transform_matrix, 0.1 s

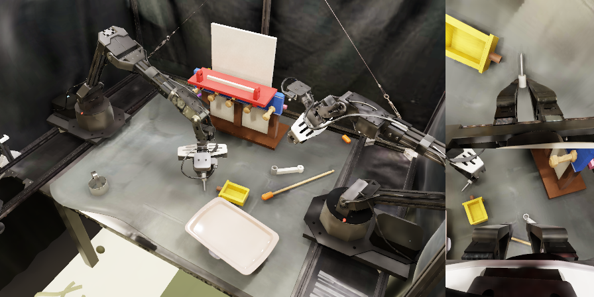R 65 -266 214, 18 54 -82, 96 -29 2, 18. L -35 -28 24, -14 -8 -99, -56 83 1, 13. Camera -682 -461 855, 64 36 -68, 49 -87 0
right matrix: 0.224 0.957 0.184 0.065 0.787 -0.289 0.545 -0.266 0.575 0.023 -0.818 0.214; gripper: 0.018
left matrix: -0.814 -0.565 -0.137 -0.035 -0.558 0.825 -0.085 -0.028 0.161 0.007 -0.987 0.024; gripper: 0.013

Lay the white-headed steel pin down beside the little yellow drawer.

right matrix: 0.222 0.957 0.184 0.065 0.787 -0.288 0.545 -0.266 0.575 0.024 -0.818 0.214; gripper: 0.020
left matrix: -0.814 -0.565 -0.137 -0.034 -0.558 0.825 -0.089 -0.029 0.164 0.004 -0.987 0.020; gripper: 0.000
